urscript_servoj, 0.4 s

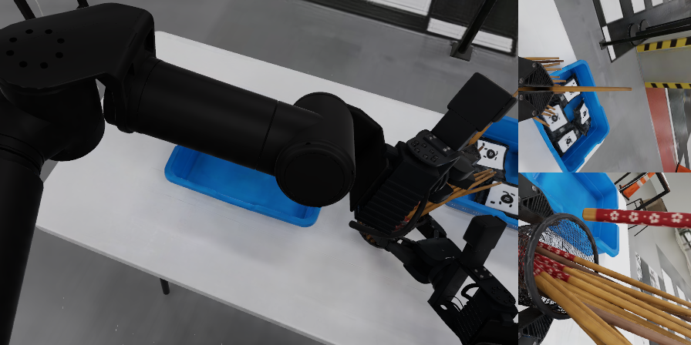R joints -3 -17 11 -106 -29 42 20, 515 -55 94, 64 66 -41, 55 -75 -36, 86. L joints -94 25 -100 -108 116 10 55, 545 -103 301, 73 -39 -56, -45 -89 3, 6. Camera 136 43 835, 42 18 -89, 40 -92 0
servoj([-0.0565, -0.2953, 0.1873, -1.8488, -0.5093, 0.7259, 0.3459]) # right
rq_move(49) # right
servoj([-1.6482, 0.4326, -1.7428, -1.8852, 2.0315, 0.1684, 0.9669]) # left
rq_move(240) # left

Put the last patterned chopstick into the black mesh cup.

rq_move(148) # right
servoj([-1.6203, 0.3687, -1.7742, -1.7218, 1.8695, 0.2536, 0.7792]) # left
rq_move(255) # left
